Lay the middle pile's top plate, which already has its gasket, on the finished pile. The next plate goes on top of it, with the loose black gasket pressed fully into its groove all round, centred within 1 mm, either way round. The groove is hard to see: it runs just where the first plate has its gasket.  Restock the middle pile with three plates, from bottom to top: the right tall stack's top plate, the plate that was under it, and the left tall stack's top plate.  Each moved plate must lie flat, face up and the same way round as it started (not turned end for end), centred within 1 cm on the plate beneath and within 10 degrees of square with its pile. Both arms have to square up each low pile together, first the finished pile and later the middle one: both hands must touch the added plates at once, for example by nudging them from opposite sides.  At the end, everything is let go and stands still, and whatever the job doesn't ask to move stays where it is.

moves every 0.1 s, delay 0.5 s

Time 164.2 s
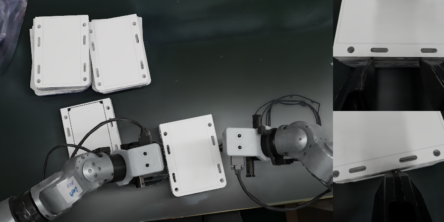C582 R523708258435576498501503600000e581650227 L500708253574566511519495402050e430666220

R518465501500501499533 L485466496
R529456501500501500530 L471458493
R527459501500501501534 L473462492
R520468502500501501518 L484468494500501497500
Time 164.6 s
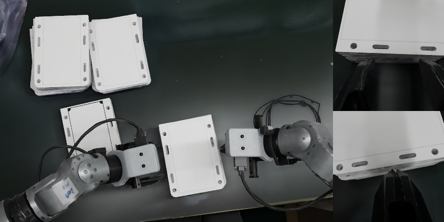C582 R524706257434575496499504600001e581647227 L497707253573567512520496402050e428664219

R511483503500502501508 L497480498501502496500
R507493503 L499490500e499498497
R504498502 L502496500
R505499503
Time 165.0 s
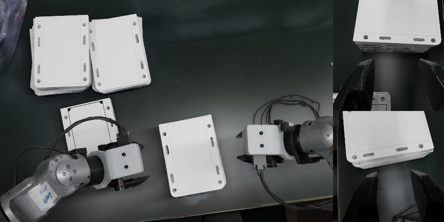C582 R531695257436577496499504600037e583638224 L489696251571569512521496402050e424654216

R505499503 L498500502
R505499503 L499501501
R504499502 L499501501
R503500501
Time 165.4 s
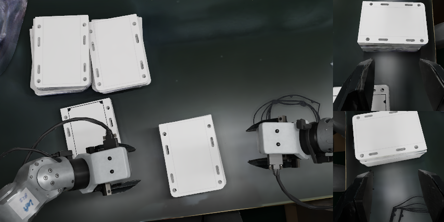C582 R534689257434575496498504600050e583633222 L487690250574566511519496402050e422647213

hold
hold
hold
hold
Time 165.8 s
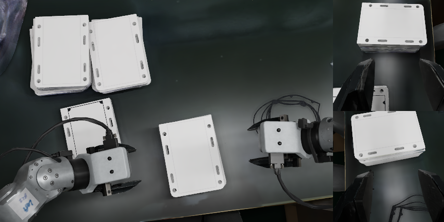C582 R534688258434575497499504600050e583633221 L487690250574566511519495402050e422648213

hold
hold
hold
hold
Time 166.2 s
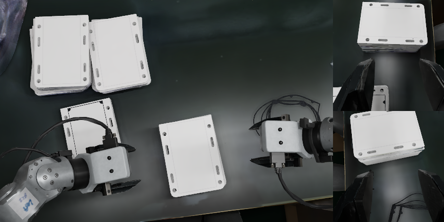C582 R535688258435576497500504600050e583633221 L487690250574566511519495402050e422648213

hold
hold
hold
hold
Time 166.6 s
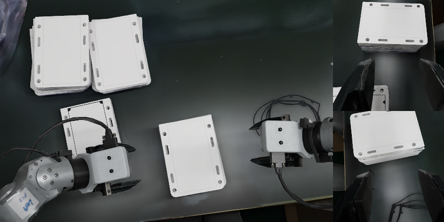C582 R535688258435576497500504600050e583633221 L487690250574566511519495402050e422648213

hold
hold
hold
hold
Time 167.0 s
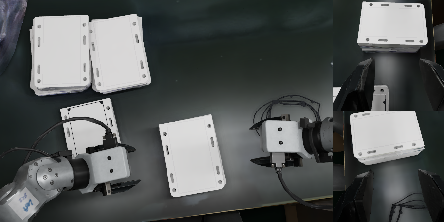C582 R535688258435576497500504600050e583633221 L487690250574566511519495402050e422648213

done
